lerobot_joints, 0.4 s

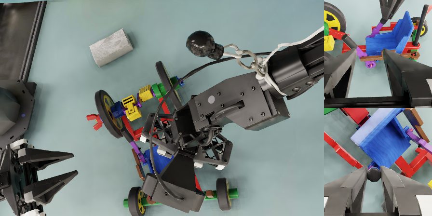R joints 16 4 25 -4 37 -60, -106 -53 110, -5 40 -92, 23 90 38, 13. L joints -60 5 44 -95 -77 40, -155 141 168, 44 -86 -25, -89 -45 1, 29. Camera -244 -205 707, 34 29 -89, 10 -96 -27
{"right_j1.pos": 16.4, "right_j2.pos": 4.2, "right_j3.pos": 24.9, "right_j4.pos": -4.4, "right_j5.pos": 37.3, "right_j6.pos": -59.7, "right_grip.pos": 20, "left_j1.pos": -59.8, "left_j2.pos": 4.6, "left_j3.pos": 44.2, "left_j4.pos": -94.9, "left_j5.pos": -77.4, "left_j6.pos": 40.2, "left_grip.pos": 43}

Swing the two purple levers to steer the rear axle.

{"right_j1.pos": 14.6, "right_j2.pos": 4.6, "right_j3.pos": 24.2, "right_j4.pos": 0.2, "right_j5.pos": 37.8, "right_j6.pos": -64.0, "right_grip.pos": 0, "left_j1.pos": -59.8, "left_j2.pos": 4.6, "left_j3.pos": 44.2, "left_j4.pos": -94.9, "left_j5.pos": -77.4, "left_j6.pos": 40.2, "left_grip.pos": 45}
